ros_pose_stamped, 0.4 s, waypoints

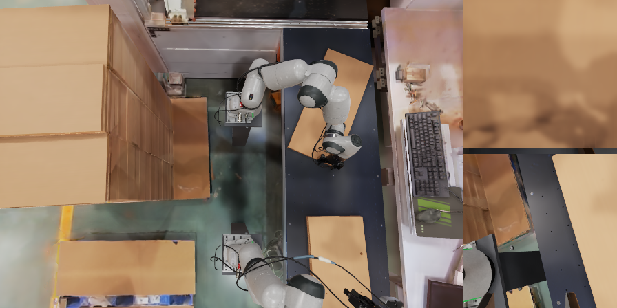R 426 -530 343, -44 37 -82, 81 -24 -54, 57. L 471 77 5, -9 -26 -96, 92 -38 2, 81. Camera -114 -91 1513, 0 15 -99, 100 2 0
right_pose: {position: {x: 0.4262, y: -0.5298, z: 0.3426}, orientation: {x: -0.782, y: -0.545, z: 0.081, w: 0.290}}
right_gripper: {position: 0.0569}
left_pose: {position: {x: 0.4713, y: 0.0771, z: 0.0052}, orientation: {x: 0.823, y: 0.551, z: -0.109, w: 0.084}}
left_gripper: {position: 0.0811}

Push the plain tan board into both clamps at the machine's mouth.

right_pose: {position: {x: 0.4267, y: -0.5290, z: 0.3428}, orientation: {x: -0.783, y: -0.544, z: 0.078, w: 0.290}}
right_gripper: {position: 0.0571}
left_pose: {position: {x: 0.5085, y: 0.1577, z: 0.0021}, orientation: {x: 0.819, y: 0.560, z: -0.105, w: 0.074}}
left_gripper: {position: 0.0805}
